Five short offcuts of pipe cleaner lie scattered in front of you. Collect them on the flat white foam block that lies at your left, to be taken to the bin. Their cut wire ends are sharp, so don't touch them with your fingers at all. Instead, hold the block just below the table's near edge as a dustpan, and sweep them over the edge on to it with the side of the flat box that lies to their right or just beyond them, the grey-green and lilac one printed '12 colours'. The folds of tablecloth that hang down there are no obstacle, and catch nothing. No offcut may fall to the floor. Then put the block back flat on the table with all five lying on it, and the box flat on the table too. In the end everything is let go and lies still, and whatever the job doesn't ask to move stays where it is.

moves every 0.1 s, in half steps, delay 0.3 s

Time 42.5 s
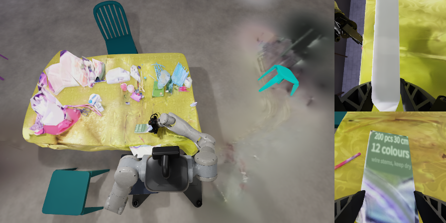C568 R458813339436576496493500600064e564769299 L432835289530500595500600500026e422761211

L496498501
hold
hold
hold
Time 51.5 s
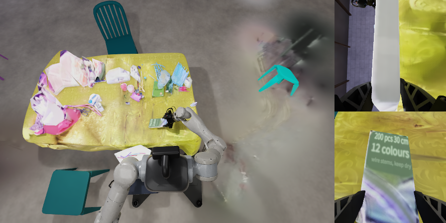C568 R488809349436577496494500600064e580765293 L416812268519500598500600500026e420738195

R519502521 L488498519500490500490e521504492
R519502521 L486500523500488500490e525508493
R520502523 L488500525500490500490
R520502523 L487500527502490501490
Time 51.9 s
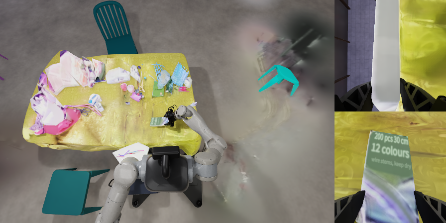C568 R491809352436577496494500600064e581764294 L413812271513500599500600500026e421737195

R522502524 L487502527502488501490
R520500523 L488502525500488500490
R520500523500502500490 L488500525500490500490
R520502523 L487500527500490500490
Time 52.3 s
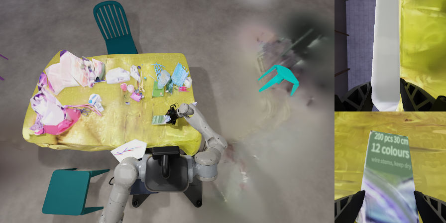C568 R494809357436577496494500600064e581763296 L410812276505500600500600500026e425739194

R520502523 L488500525500488500490
R520502523 L488500525500488500490
R520500523e510482514 L487500527502490501490
R520502523e510482514 L488500525501490503490
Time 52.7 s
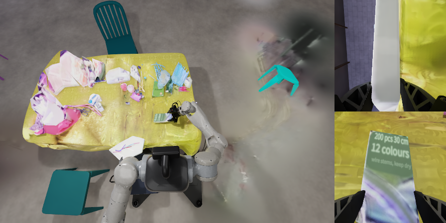C568 R498809361436577497495500600064e581762297 L407812281497500600501600500026e427740194

R522504524 L488500525499488502490
R519504521 L487500527500488500490
R519502521500502500490 L488498525503490499490
R517502520 L486500523500490500490
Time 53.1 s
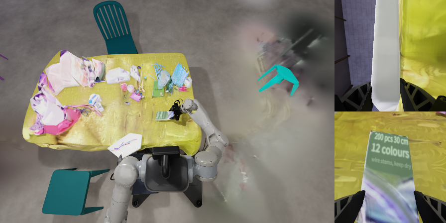C568 R502809366436577497495500600064e582759300 L404812287488501599500600499026e430743194

R517500520 L486502523500490500490
R517500520 L488500524500490500490
R510500516e505484512 L493500517500492500490
R506500513e506484513 L493498515502494501490
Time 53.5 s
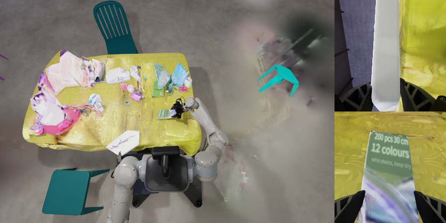C568 R506809370436577497495499600064e582758302 L402812291482500598500600500026e432744194

R513504513 L491500516500494500490
R515504513 L491500516500494500490
R513504513 L493500515500494500490
R509502511 L494502513500494500490
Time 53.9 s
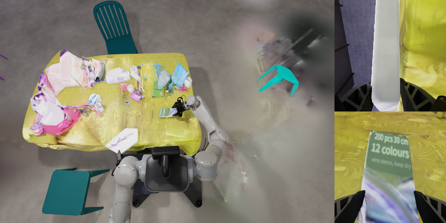C568 R508809373436576497495499600064e583755304 L400812294477500597500600500026e433746195

R504502506 L495500509
R501504504 L495500509500496500490
R503508505 L495500509
R503508505e504488508 L497500510500496500490
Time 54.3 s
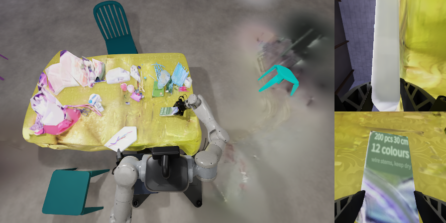C568 R510809375436577498496499600064e583754305 L399813297473500596500600500026e434748196

R503508503e506488508 L495502509500494500490
R507506504 L496500507
R505508504 L498502506
R503508503 L498504506
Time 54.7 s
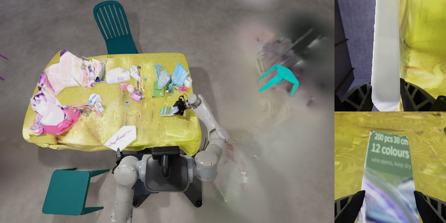C568 R510810376435576497495500600064e583753306 L398813298470500596500600500026e435749196

R501508503 L496506505500496500490
R499508502 L497506503
R499508502 L499506504
R500508500 L499508502
